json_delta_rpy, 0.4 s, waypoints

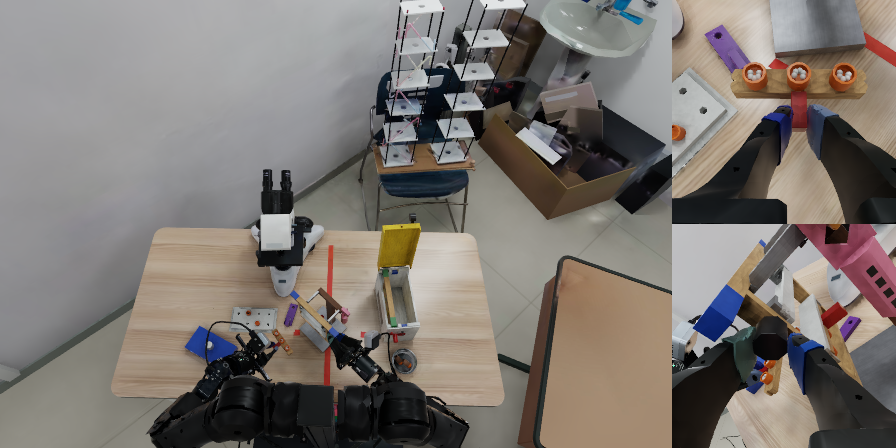R 234 -11 169, 67 74 -1, 52 -48 -70, 20. L 217 162 92, 53 -61 -59, -75 -66 0, 9. Camera -104 -26 1325, 52 1 -85, 3 -100 1

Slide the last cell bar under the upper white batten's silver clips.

{"right": {"position": {"x": -0.3, "y": -0.2, "z": 0.0}, "rotation": {"roll": 0.1, "pitch": 0.1, "yaw": -0.1}, "grip": 0.07}, "left": {"position": {"x": 7.6, "y": -41.1, "z": 49.6}, "rotation": {"roll": -1.2, "pitch": -0.3, "yaw": 3.1}, "grip": 0.00}}
